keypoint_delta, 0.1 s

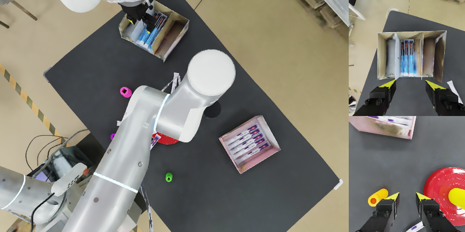R 90 767 93, 4 100 -6, -77 -1 -64, 34. L -118 692 365, 0 100 0, 86 0 -51, 59. Camera 845, 0 100 5, 100 0 0

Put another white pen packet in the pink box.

R475501521509499495492500503 L500500500504500497496500502
